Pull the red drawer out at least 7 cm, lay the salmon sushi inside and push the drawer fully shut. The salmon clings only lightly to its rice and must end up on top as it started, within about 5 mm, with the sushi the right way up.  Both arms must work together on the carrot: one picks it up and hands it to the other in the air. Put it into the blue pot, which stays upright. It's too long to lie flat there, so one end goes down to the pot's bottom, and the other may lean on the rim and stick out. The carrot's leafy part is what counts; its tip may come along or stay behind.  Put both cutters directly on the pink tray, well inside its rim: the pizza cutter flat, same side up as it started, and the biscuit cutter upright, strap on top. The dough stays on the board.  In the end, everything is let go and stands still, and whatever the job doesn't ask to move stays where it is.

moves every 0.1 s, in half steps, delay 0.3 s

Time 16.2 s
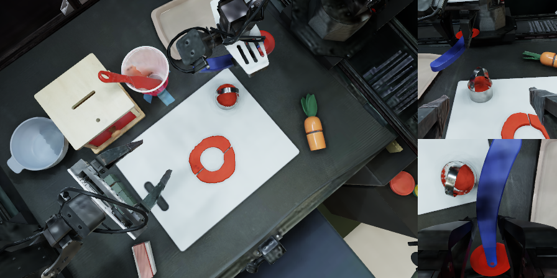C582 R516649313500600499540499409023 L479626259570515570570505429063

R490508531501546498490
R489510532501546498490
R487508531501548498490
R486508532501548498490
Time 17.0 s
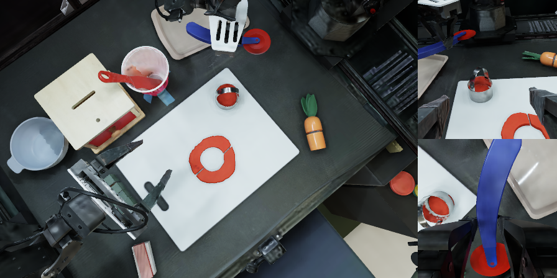C582 R511649323500600500484500401023 L479626259570515570570505429063

R481508529501546498490
R481508529502546501490
R483508530502546501490
R483510530500546500490
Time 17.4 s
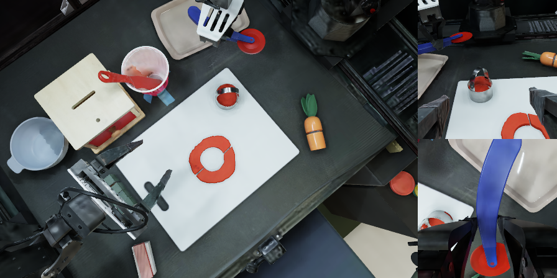C582 R509650327501600500457500410023 L479626259570515570570505429063

R481510529501546498490
R481510529503546500490
R481510529503546500490
R483512530502546501490
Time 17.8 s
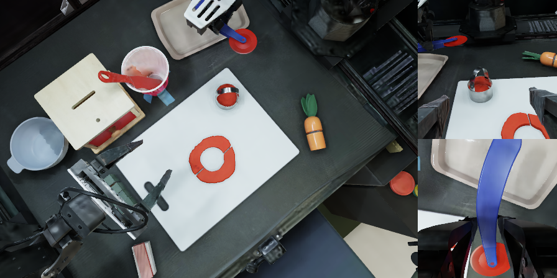C582 R507651331501600500436500423023 L479626259570515570570505429063

R481514531502546501490
R484514531501546498490
R483514530501546498490
R483514530503546500490
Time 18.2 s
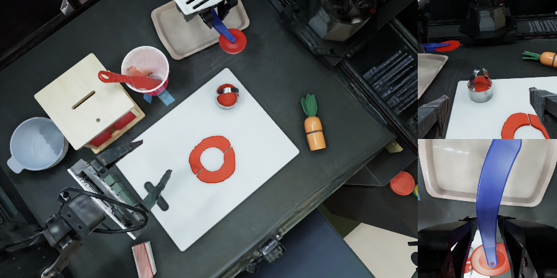C582 R504652335501600500417500444022 L479626259570515570570505429063

R484514528503546500490
R484516528501544498490
R484518531502544501490
R485518530502546501490
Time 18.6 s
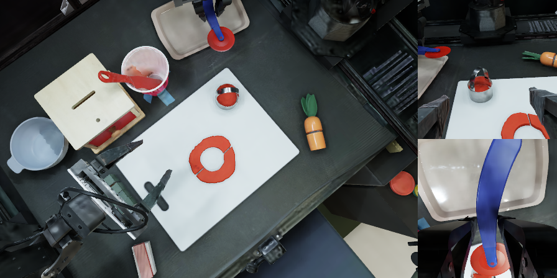C582 R502654340501600500403501474022 L479626259570515570570505429063

R487520528501546498490
R489522525501546498490
R489522525501546498490
R491520524503546500490
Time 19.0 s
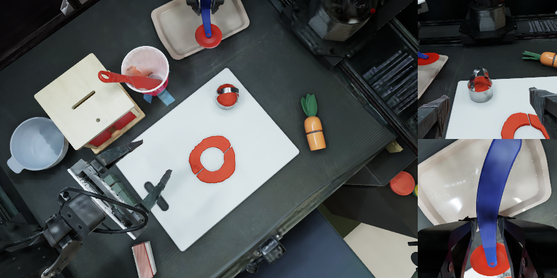C582 R499656344500600500400500502022 L479626259570515570570505429063

R492522522501544498490
R491528524501542498490
R488536527501542498490
R492546522501528498490
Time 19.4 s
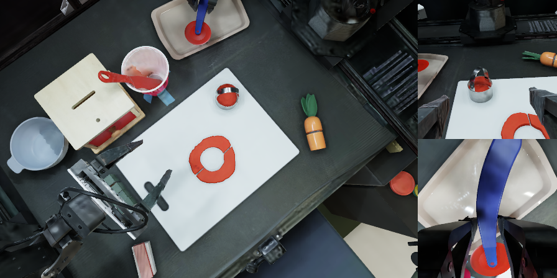C582 R497659347501600500405501530022 L479626259570515570570505429063

R494548516503512500490
R498546514
R507544514
R511538512501504496490
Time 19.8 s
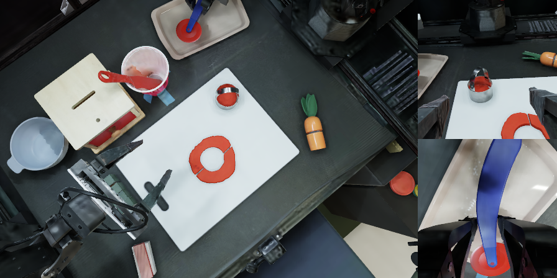C582 R495665350500600500413500549022 L479626259570515570570505429063

R514534509
R514530509
R516530509
R516528509
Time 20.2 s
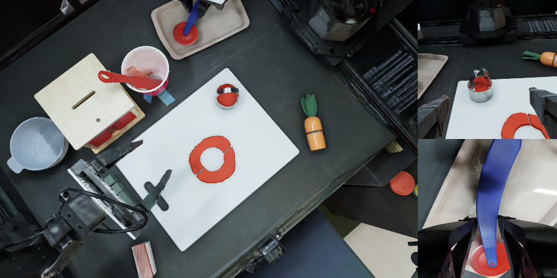C582 R493670351499600500413499550022 L479626259570515570570505429063

R515528507
R515524507
R516518506
R516512506
